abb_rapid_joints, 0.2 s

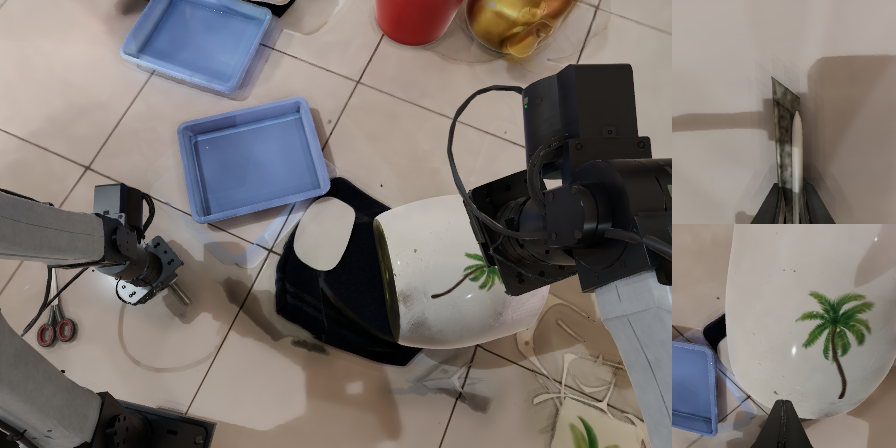R joints 14 91 88 -73 1 72, 319 -152 325, 23 4 -97, -82 -53 -21, 0. L joints 19 117 37 -10 0 -37, 225 310 13, 0 -1 -100, 83 -55 0, 10. Camera 158 -16 773, 29 7 -95, 22 -98 0
T_ROB_R: MoveAbsJ [14.2,91.3,87.9,-73.5,0.9,71.9], vmax, fine, tool0;
T_ROB_R: g_MoveTo 0.0;
T_ROB_L: MoveAbsJ [19.2,117.0,36.6,-10.1,0.2,-36.7], vmax, fine, tool0;
T_ROB_L: g_MoveTo 10.3;

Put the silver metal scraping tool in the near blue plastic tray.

T_ROB_L: MoveAbsJ [18.8,114.1,36.9,-13.0,-0.3,-37.2], vmax, fine, tool0;
T_ROB_L: g_MoveTo 0.0;
